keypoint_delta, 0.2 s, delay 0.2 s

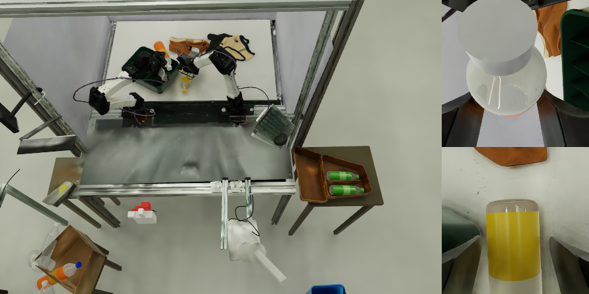R -237 1674 1442, -11 67 74, 95 28 -11, 75. L -365 1493 1375, 64 40 66, -38 91 -18, 58. Camera 1722, -1 89 46, 100 2 0

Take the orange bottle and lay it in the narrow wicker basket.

R525417514483505486492508496 L500500500504490501496510498
